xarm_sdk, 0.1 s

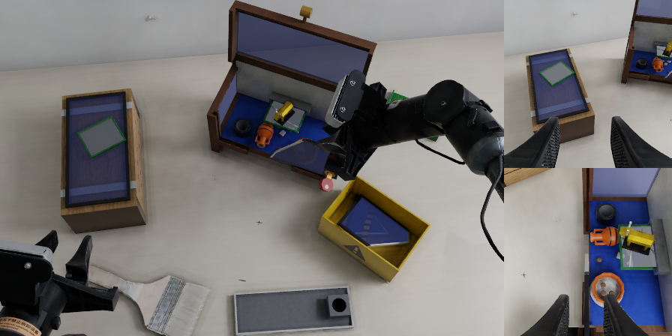R 426 -141 176, 32 58 -75, 87 -49 0, 25. L 258 227 282, 86 -23 -46, -28 -96 -2, 38. Camera 4 33 950, 44 -6 -89, -13 -99 0
right.set_servo_cartesian([426.1, -140.6, 175.6, -179.9, -41.5, 60.5])
right.set_gripper_position(214)
left.set_servo_cartesian([258.1, 227.4, 282.0, -177.0, -62.5, -18.8])
left.set_gripper_position(323)

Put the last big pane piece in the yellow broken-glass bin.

right.set_servo_cartesian([426.9, -136.9, 168.8, -180.0, -41.6, 60.7])
right.set_gripper_position(220)
left.set_servo_cartesian([258.4, 227.3, 282.2, -177.0, -62.6, -18.8])
left.set_gripper_position(324)
